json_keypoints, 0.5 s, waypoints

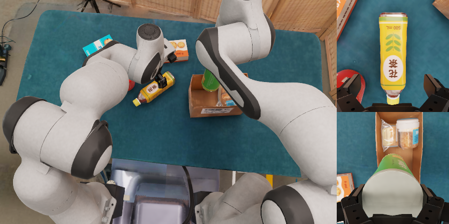R 481 -186 354, 0 -1 -100, -99 -11 0, 69. L 494 47 142, -1 0 -100, -73 -68 0, 85. Camera 19 -43 1194, 30 2 -95, 8 -100 1
{"right": {"points": [481.4, -185.0, 474.1, 525.6, -181.2, 354.0, 436.7, -191.1, 354.2]}, "left": {"points": [494.8, 46.1, 262.4, 455.3, 10.7, 142.6, 532.0, 82.3, 142.2]}}

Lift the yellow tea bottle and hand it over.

{"right": {"points": [482.9, -180.1, 375.1, 507.0, -178.7, 254.9, 457.7, -184.0, 255.2]}, "left": {"points": [496.6, 41.6, 182.2, 457.9, 5.9, 62.3, 535.0, 77.2, 62.2]}}
